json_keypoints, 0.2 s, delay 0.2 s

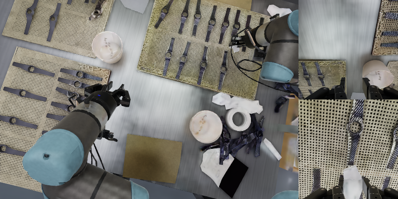R 845 -130 92, 29 3 -96, -9 100 0, 37. L 513 336 224, 56 -3 -83, 4 100 -1, 36. Camera 443 226 708, 10 -2 -99, 20 -98 4
{"right": {"points": [810.5, -134.0, 206.5, 848.1, -159.0, 91.6, 842.8, -101.9, 91.8]}, "left": {"points": [445.7, 339.4, 323.6, 513.8, 363.8, 223.9, 511.4, 308.1, 224.3]}}

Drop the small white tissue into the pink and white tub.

{"right": {"points": [804.8, -131.3, 209.6, 840.7, -137.8, 94.9, 838.9, -117.8, 94.9]}, "left": {"points": [444.4, 341.4, 323.7, 512.5, 365.7, 223.9, 510.0, 310.0, 224.2]}}
